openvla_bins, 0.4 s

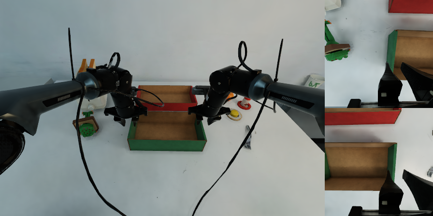R 163 52 539, -1 60 80, 100 1 1, 35. L -127 57 529, -3 62 79, 100 1 4, 34. Camera 512, 2 -73 -68

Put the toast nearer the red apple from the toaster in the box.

128 130 130 128 128 128 89 128 130 129 128 128 128 89
